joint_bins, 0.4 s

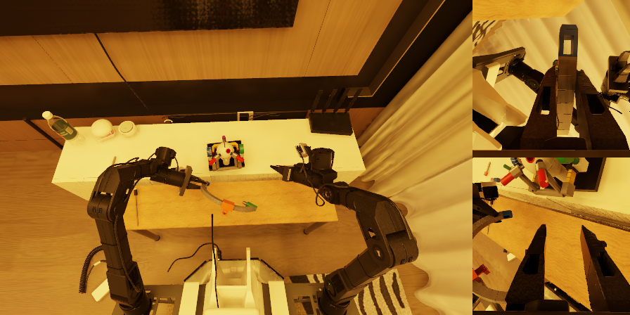R joints 13 76 -49 -13 30 19, 373 -162 221, 51 68 -53, 30 -71 -63, 28. L joints -14 101 -74 25 -56 -61, 341 110 141, -10 -89 -44, 75 -36 56, 14. Camera 34 -14 982, 45 0 -89, -1 -100 0

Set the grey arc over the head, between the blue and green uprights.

160 133 114 138 88 81 74 130 138 117 152 125 94 0
